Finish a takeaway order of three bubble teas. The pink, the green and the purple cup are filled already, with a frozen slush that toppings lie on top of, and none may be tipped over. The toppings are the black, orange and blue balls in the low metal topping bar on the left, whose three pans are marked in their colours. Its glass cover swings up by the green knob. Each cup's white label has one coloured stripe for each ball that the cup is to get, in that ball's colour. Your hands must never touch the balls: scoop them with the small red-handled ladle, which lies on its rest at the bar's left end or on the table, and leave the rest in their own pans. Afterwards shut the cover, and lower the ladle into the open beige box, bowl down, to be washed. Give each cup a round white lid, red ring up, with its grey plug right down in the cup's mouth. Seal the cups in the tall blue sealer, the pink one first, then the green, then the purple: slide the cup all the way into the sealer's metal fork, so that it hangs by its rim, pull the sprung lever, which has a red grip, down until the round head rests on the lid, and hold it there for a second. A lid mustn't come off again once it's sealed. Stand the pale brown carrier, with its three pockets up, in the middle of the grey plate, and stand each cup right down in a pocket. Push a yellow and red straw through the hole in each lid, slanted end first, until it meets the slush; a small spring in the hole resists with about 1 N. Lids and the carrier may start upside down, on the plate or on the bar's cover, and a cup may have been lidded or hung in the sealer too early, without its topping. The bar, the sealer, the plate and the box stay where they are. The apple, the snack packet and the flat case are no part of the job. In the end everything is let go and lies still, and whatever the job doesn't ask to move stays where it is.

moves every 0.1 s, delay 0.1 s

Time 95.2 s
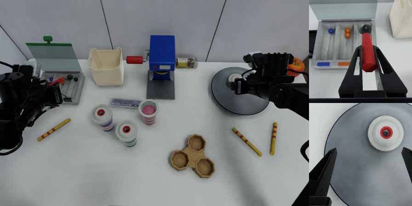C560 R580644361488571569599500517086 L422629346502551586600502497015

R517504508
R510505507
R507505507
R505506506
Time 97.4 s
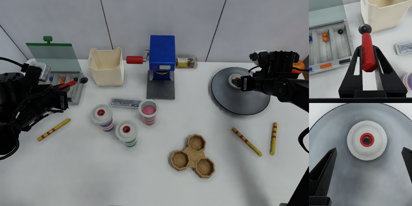C560 R586649365489572569599500516086 L435624340523552582596502472015

L529484487501514499490
L530486487501514500490
L531487486501515500490
L531491486500516499490
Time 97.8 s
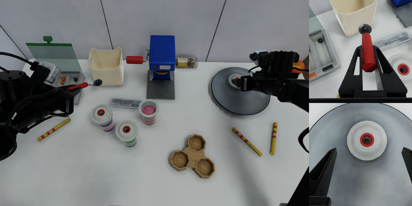C560 R586649365489572569599500516086 L448619334541552575587502451015

L531494486500516499490
L531498486500516500490
L532500485500516500490
L532502486500516500490
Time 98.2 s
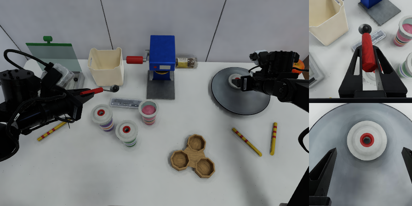C560 R586649365489572569599500516086 L461617328557551564574502433015

L532503486500515500490
L520504492499509500490
L517504493499509500490
L517504493499509500490
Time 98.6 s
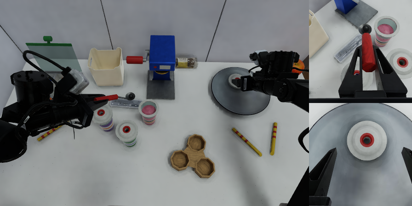C560 R586649365489572569599500516086 L470617323567550555562503422015

L518504493499509500490
L514504495499507500490
L511503496499505500490
L509503496499504500490
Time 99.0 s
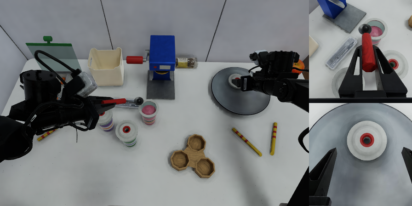C560 R586649365489572569599500516086 L475617321572551548554502416015

L509503496499505500490
L508503497499504500490
L508503498499504500490
L508502497499504500490
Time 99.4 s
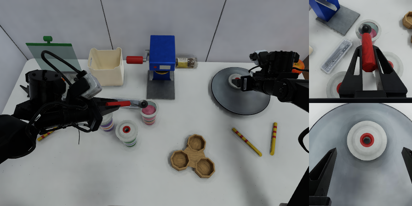C560 R586649365489572569599500516086 L478618319575550544549502413015

L507503498499503500490
L504503499
L502502500
L501502500
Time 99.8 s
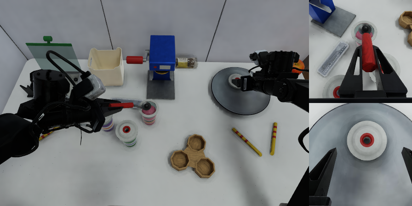C560 R586649365489572569599500516086 L480618318575551542547502412015

hold
L501502500
L501502500
L501502500
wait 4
L503506502495497496490
L507512504491494493490
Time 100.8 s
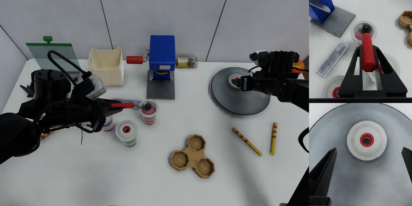C560 R586649365489572569599500516086 L480618319576550541548498413015

L505515505489492492490
L501513505487492493490
L498508505487491493490
L497505504487491493490
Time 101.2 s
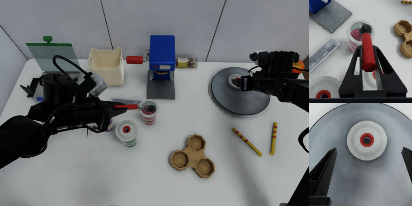C560 R586649365489572569599500516086 L482623320577549541557477421015

L496503504487491493490
L497503504487491492490
L497503504487491492490
L496503503487491493490
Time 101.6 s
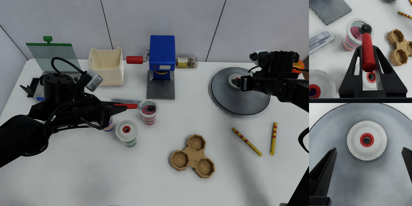C560 R586649365489572569599500516086 L481624321577549541562455435015

L496503503487491493490
L497502503487491493490
L497502503488492494490
L497502502489493494490
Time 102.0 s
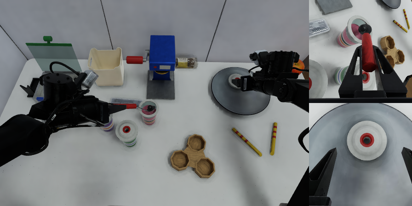C560 R586649365489572569599500516086 L481625322577549541564440451015

L497501502494495496490
L498501502
hold
hold
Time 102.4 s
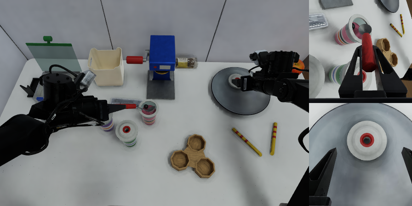C560 R586649365489572569599500516086 L480625322577549541563434459015

L500484500503502502490
L501469499506504504490
L502472500506502502490
L501484501504500499490
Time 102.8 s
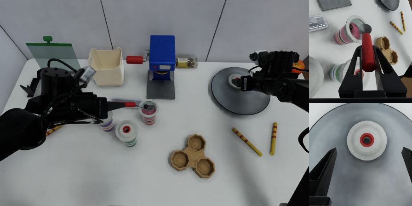C560 R586649365489572569599500516086 L480618322577549541564438454015

L500496499
hold
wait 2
L487500505500498503490
L474500510500496506490
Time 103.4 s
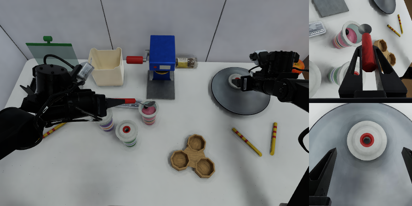C560 R586649365489572569599500516086 L479618322576550541565439454015

L467498514500495506490
L466497515500495506490
L466498515500494507490
L466499515500494507490
